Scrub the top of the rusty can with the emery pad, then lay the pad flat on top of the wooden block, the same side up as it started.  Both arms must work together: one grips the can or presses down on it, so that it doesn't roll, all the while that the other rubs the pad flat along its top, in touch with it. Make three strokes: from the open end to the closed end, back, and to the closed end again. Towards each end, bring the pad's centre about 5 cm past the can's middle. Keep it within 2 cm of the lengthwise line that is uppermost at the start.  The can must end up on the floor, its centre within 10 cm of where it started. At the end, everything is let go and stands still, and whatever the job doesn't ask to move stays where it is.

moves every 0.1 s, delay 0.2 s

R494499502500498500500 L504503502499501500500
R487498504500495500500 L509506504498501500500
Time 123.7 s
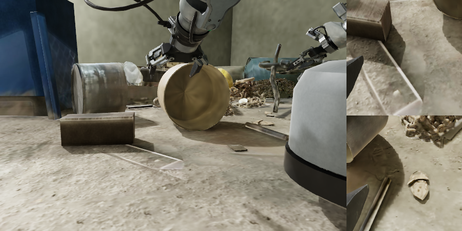C512 R605511495447560560573497568102e707433392 L496514420477561576595498530102e562427298

R471495510500489500489 L520512510496502499488
R458494514500484500489 L529517515494504498488
R447490520501480501481 L539522520492505497477
R442491521500478501487 L544526522490506497483
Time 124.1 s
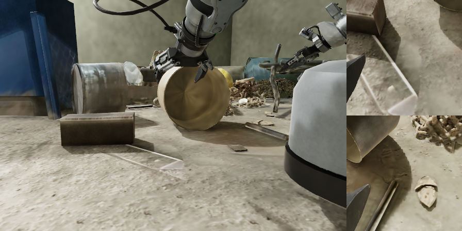C512 R595510498439560551562497578093e707439404 L504519423480566572596499527092e562429299

R441490524501478500482 L547526525490506497483
R441490524501478500487e480522588 L547526526491506498491
R440491523500477500492e473515589 L548526526492506498495
R442493524500477500500 L547528524492505498500
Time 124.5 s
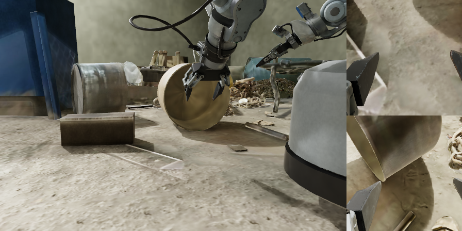C512 R570506506425559528534498594073e701450434 L522531430488577562598500519070e560437305

R442492525500478500500 L545531523491506498500
R443493526501478499500 L545533522489507497500
R448494524501480500500 L532533517491505498500
R453495521500483500500 L523533514493504499500
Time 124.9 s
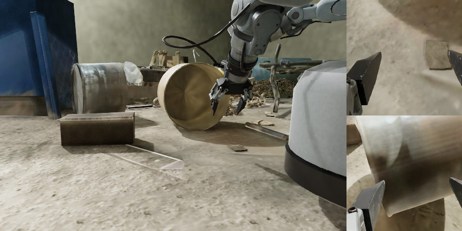C512 R546502514420560501500499600071e685454465 L540544438495586550599499511069e560448315

R469499516500489499500 L511527504494503500500
R480499512501493499500 L504518502496502500500e466505510
R492502505500497499500 L499509500e470501504
R497501501 L497503500e493501502
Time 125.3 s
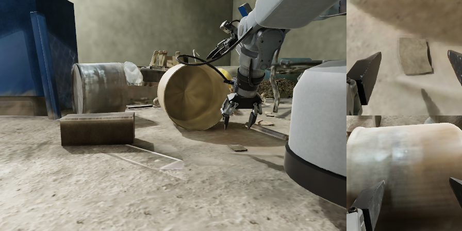C512 R532500520421560486481498598071e669452481 L547554442498589545600498508069e557454323

R500501499 L502501500e505501500
Le506500500
hold
hold
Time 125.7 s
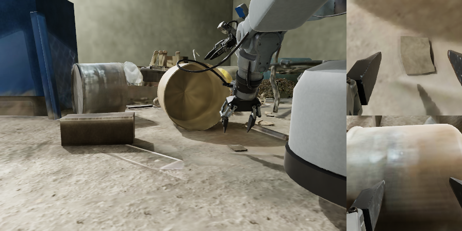C512 R532500521421560486481498598071e667451483 L546555442498590544600499507069e550454324

Le507500499
Le509501499
Le509501499
L501504502
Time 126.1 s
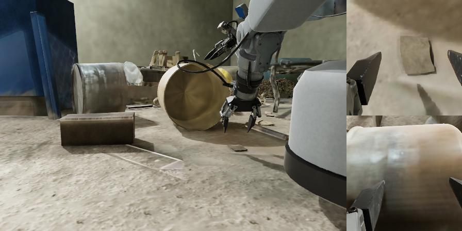C512 R531500520421560486481498598071e667451483 L546555442498590544600499507069e550455325

L501508504500498500500
L501515508500496500490
L502521511500495500490
L501520509500496500488e501509514
L502517505500498500493e496506511
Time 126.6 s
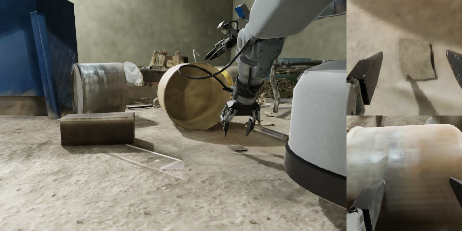C512 R531500520421560485481498598071e667451483 L546560444496590544599500510064e551457327

L500512502500500500490
L500509501500500500493
L501504502500499500480
L502502501500500500483
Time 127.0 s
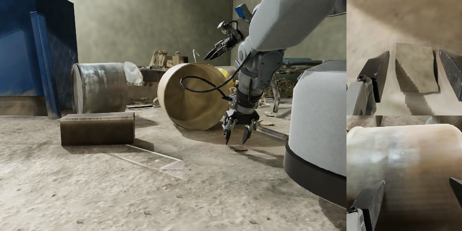C512 R531500520421560485481498598071e667451483 L546566446495590544599500513049e551459331

L501500501500500500489e492500501
L500500500500500500494e492499501
L500500500500500500494
L500500500500500500494
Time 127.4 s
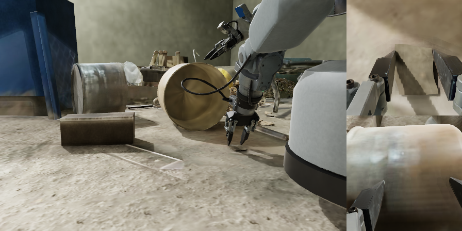C512 R531500520421560485481498598071e667451483 L547566446494590543599500513039e550459331

L500500500500500500504
R497505498 L500494500500500500506
R494510496 L500487500500501500500
R492514495 L499470504501502500500
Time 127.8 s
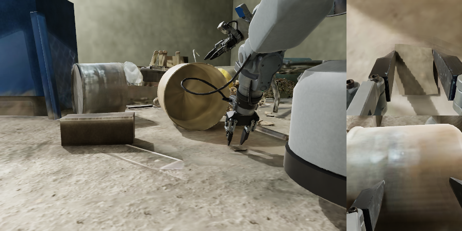C512 R531501520421560485481499598071e666452483 L547566446494590543599500513039e549459331

R492516496 L496457507502503500500
R496514497 L493445515504504500500e426480501
R499511499 L490439520504506501500
R502508502 L490436526505508502500
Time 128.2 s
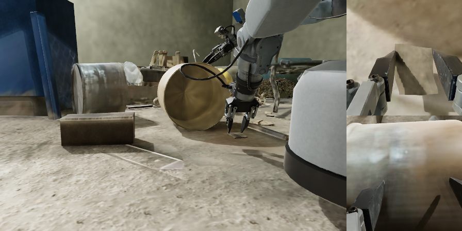C512 R528506518421560485480499598071e664453482 L546552447497590544599498511039e537454330

R505508502 L493437527505508501500e429469525
R506508503 L490439526504508501500e433465529
R505508503 L487439528504508501500
R505508502 L487440529504507501500
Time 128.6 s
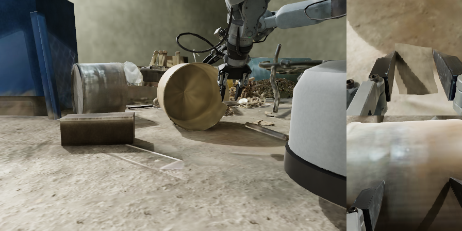C512 R527506517420558485480498598071e664453481 L541527457501587549600499501039e507442339

R505508502 L485442530504507501500
R505508503 L483445533505508501500
R505508503 L480448535505508502500
R505508502 L477457540504506501500e470457534
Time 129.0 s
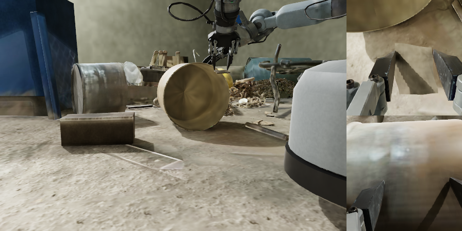C512 R527506517420558485480498598071e664453481 L536504469507584553600498491039e488426351

R505508502 L473464546503505501500
R505508503 L466483551503504502500
R505508503 L467497555503505501500
R505508502 L473513548501504500500e495493538
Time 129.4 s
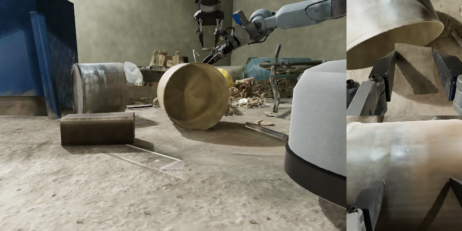C512 R527506517420558485480498598071e664453481 L528489488512581557598499481039e479414365

R505508502 L477518543501502501500e497494537
R505508503 L487518526501502501500
R505508503 L493515514
R505508502 L497509504
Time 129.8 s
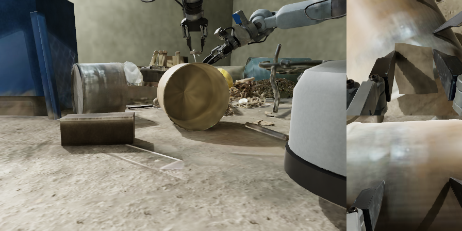C512 R527506517420558485480498598071e664453481 L521494504515580558597499476039e478412377

R505508502 L500503501e498492505
R505508503 Le497492503
R505508503 L498501499
R505508502
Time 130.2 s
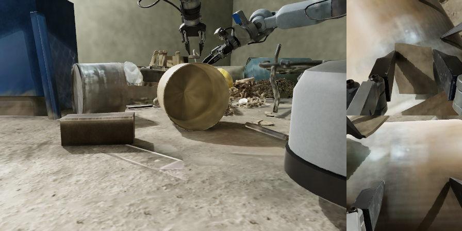C512 R527506517420558485480498598071e664453481 L521497506515580558597500475039e478412381

R505508502
R505508503
R505508502
R505508502
R505508503
R505508503
R505508502
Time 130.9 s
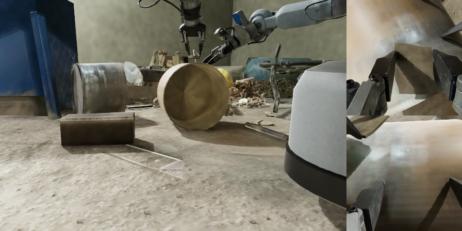C512 R527506517420558485480498598071e664453481 L520497506515580558597500475039e478411381

R505508502
R505508503 L500504502500500500508
R505508503 L501508504
R505508502 L503510505
R505508502 L505511504500499500500e499493513
R505508503 L503509502e498488512
R505508503 L501507501
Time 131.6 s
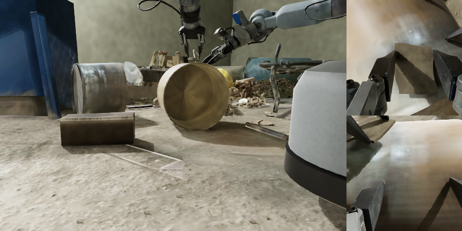C512 R527506517420558485480498598071e664453481 L521500508514579559597499477039e478411383

R505508502 L500504502
R505508502 L500502503501501499500
R505508502 L499501508503501499500e499493506
R505508502 L497502511503500500500e499493510
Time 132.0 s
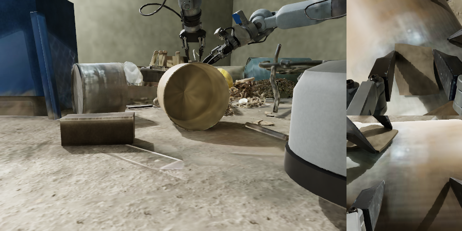C512 R527506517420558485480498598071e664453481 L521502509515579559597499476039e478409386

R505508503 L497501516503500500500
R505508503 L497501520503500499500
R505508502 L495501524504500499500
R505508502 L493500527504500499500
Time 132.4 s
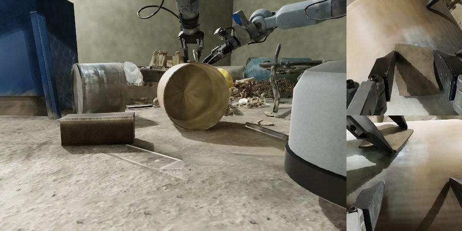C512 R527506517420558485480498598071e664453481 L520502515516576563597499477040e478408390

R505508502 L493501527504500499500
R505508502 L493500528504500500500
R505508503 L494501524504500500500
R505508503 L495501523504500499500
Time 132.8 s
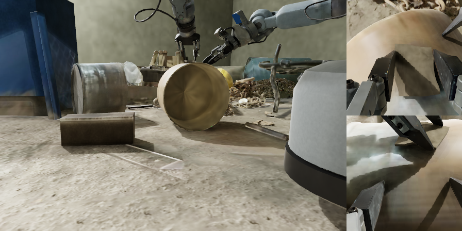C512 R527506518420558485480498598071e664453481 L517502525517572567597500476040e480410395

R505508502 L496502518503500499500
R505508502 L497501515503500499500
R505508502 L499500509
R505508502 L499501505502500500500
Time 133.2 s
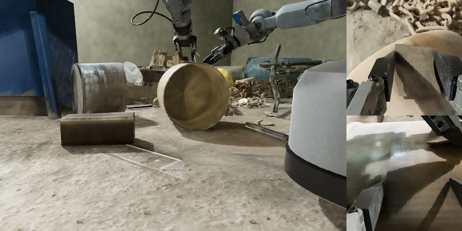C512 R527506518420558485480498598071e664453481 L515502534518568571597500476040e482412400

R505508502 L501500502503500500500
R505508502 L503501498
R505508502 L504501492502500499500
R505508502 L505500487503500499500
